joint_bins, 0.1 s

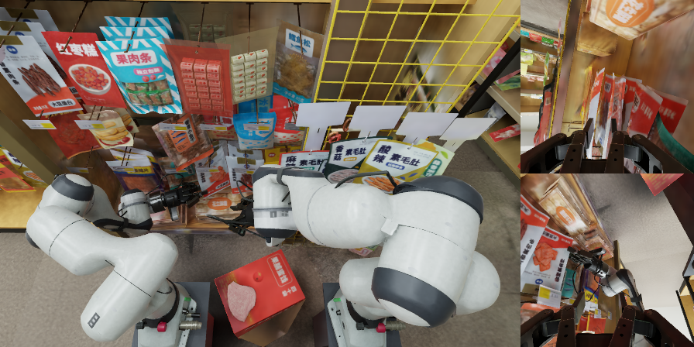R joints -7 -9 66 -153 145 157 32, 263 108 711, 26 70 -67, -94 34 -1, 50. L joints -121 -85 152 -99 -50 113 -28, 495 254 451, 33 -95 0, 92 32 -22, 28. Camera -152 18 1682, 51 -1 -86, 0 -100 1

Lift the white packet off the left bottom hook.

128 128 128 128 128 128 128 146 128 128 128 128 128 128 128 74
